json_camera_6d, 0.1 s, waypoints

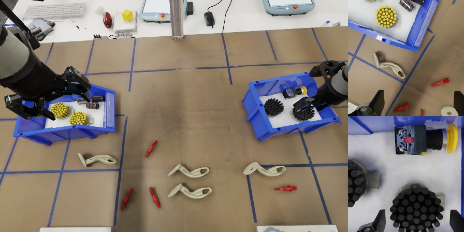R 504 -21 648, 7 40 91, 99 -15 -1, 84. L -260 -19 433, 6 41 91, 86 -49 16, 89. Camera 687, -6 -41 -91
{"right": {"position": [0.504, -0.021, 0.648], "rotation": [-0.129, -0.906, 0.404, 0.989, -0.145, -0.010], "gripper": 0.084}, "left": {"position": [-0.260, -0.019, 0.433], "rotation": [-0.509, -0.773, 0.378, 0.858, -0.488, 0.158], "gripper": 0.089}}

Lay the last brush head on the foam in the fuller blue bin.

{"right": {"position": [0.499, -0.055, 0.573], "rotation": [-0.116, -0.904, 0.411, 0.991, -0.132, -0.011], "gripper": 0.084}, "left": {"position": [-0.260, -0.018, 0.433], "rotation": [-0.509, -0.772, 0.380, 0.859, -0.486, 0.162], "gripper": 0.090}}
